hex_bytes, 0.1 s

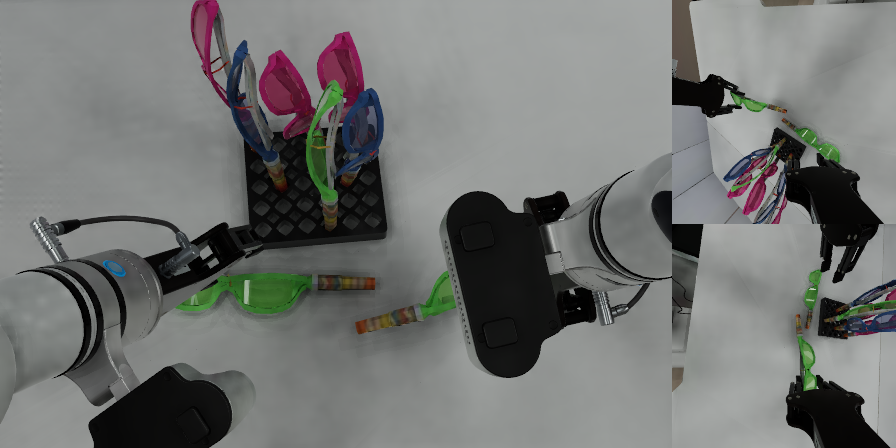R 143 709 296, -9 96 28, -22 -29 93, 31. L -81 707 301, 34 79 51, -77 55 -33, 38. Camera 788, 0 91 42, 100 0 0

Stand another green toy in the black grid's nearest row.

83D8427967027AD6F3AFA7F583080275384B6A7616
